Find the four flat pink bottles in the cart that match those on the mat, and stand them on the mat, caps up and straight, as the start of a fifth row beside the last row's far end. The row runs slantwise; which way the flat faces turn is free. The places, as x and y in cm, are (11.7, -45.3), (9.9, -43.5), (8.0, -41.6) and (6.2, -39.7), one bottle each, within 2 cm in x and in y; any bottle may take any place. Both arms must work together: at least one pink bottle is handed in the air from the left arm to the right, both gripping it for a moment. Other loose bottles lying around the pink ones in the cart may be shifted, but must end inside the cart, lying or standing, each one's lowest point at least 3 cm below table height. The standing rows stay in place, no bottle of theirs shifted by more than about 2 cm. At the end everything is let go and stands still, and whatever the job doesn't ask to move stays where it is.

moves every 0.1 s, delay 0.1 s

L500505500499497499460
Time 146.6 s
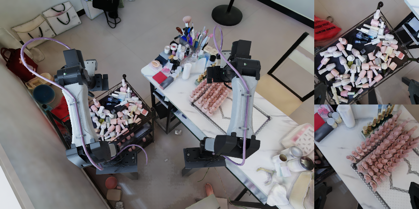C563 R566664368497585553600500506090 L429668359497588547600499508090

L501510499499495499460
L501521498497489497460
L502528497497483496477
L502532498497478495486
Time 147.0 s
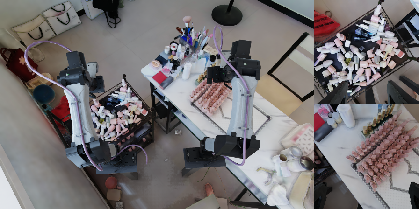C563 R566664368497585553600500506090 L430674358497591542599497513037

L502534498497475495500
L500534500498473495500
L499534500498472495500
L499534500498471495500
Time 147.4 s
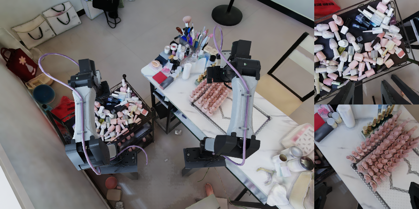C563 R566664368497585553600500506090 L432686356495594535595494530029

L499534501498471495500
L500535501497471495500
L500537501496471495500
L500540500496471495500
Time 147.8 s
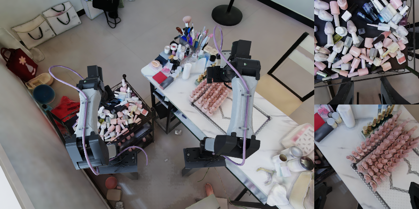C563 R566664368497585553600500506090 L433699355492596527582491556029

L501541499495472495500
L501540499495472495500
L501540500495472496500
L501540499495472496500
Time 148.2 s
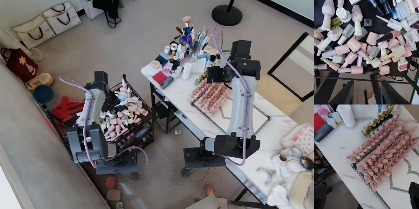C563 R566664368497585553600500506090 L434713354493598518564491576029

L502541498495472496500
L501541498495472495500
L502541499495472495500
L502540499495473495500
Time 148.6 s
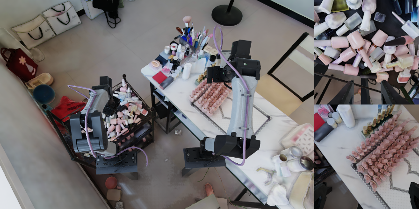C563 R566664368497585553600500506090 L435727352494599509543494590029

L503536500495475494500
L502528499496479495500
L502523499497483495500
L501520497497485496500
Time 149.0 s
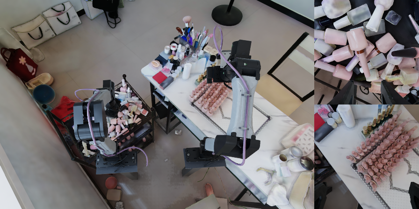C563 R566664368497585553600500506090 L436738353497600504523497597029

L500518496496487496500
L501516495495488497500
L501514494495490497500
L501511493496492497500
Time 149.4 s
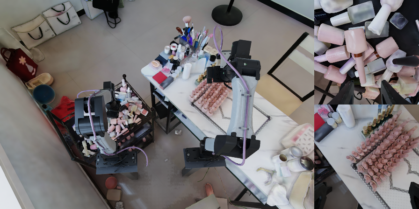C563 R566664368497585553600500506090 L436743354499600503512497599029

L500510493496493497500
L500511492495493498500
L500512491494493498500
L501511491494494498500
